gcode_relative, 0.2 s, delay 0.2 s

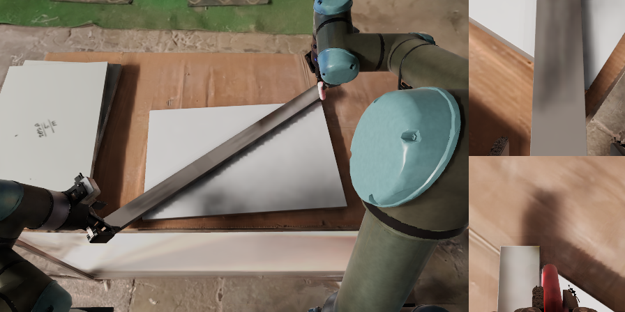R 651 -273 133, 15 -19 -97, -80 -60 0, 16. L 276 294 68, 23 -30 -93, -80 -60 0, 74. Camera 0 -7 859, 49 -1 -87, -1 -100 1

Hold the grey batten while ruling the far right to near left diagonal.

T1 G91 G1 X0.0 Y0.0 Z0.0 A0.0 B0.0 C0.0 S0.2
T2 G91 G1 X0.1 Y-0.1 Z-15.3 A1.6 B0.8 C0.0 S74.6
